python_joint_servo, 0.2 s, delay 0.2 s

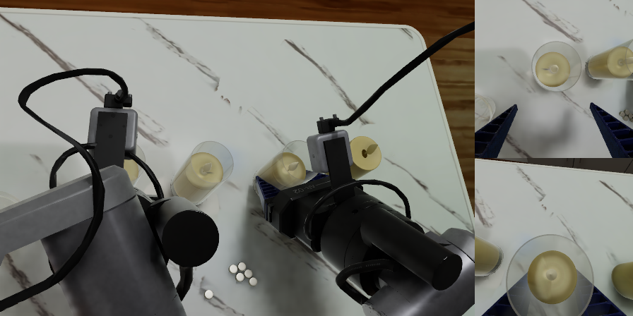R joints 1 -22 31 -112 4 52 -64, 365 -121 27, 68 18 -71, 25 -97 -1, 51. L joints -26 43 -50 -125 23 81 25, 309 101 72, 39 -16 -91, -10 -99 13, 103. Camera 151 199 716, 31 -34 -89, -11 -94 32
right.servo_j([0.016, -0.377, 0.545, -1.956, 0.078, 0.904, -1.115])
right.gripper.move(0.051)
left.servo_j([-0.457, 0.749, -0.878, -2.186, 0.395, 1.414, 0.443])
left.gripper.move(0.103)

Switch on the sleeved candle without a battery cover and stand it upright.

right.servo_j([0.012, -0.384, 0.549, -1.955, 0.079, 0.904, -1.113])
right.gripper.move(0.008)
left.servo_j([-0.446, 0.749, -0.971, -2.178, 0.244, 1.378, 0.486])
